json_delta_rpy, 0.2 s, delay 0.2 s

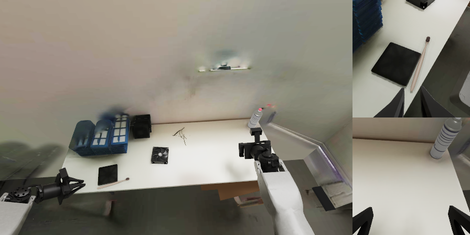R 589 -287 170, 77 -9 -63, 0 -99 14, 89. L 421 491 122, 45 -65 -62, -80 -60 4, 19. Base. Camera 159 62 904, 63 1 -77, 0 -100 -1

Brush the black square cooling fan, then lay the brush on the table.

{"left": {"position": {"x": 4.8, "y": 6.4, "z": -12.2}, "rotation": {"roll": -0.1, "pitch": -0.2, "yaw": -4.2}, "grip": 0.20}}
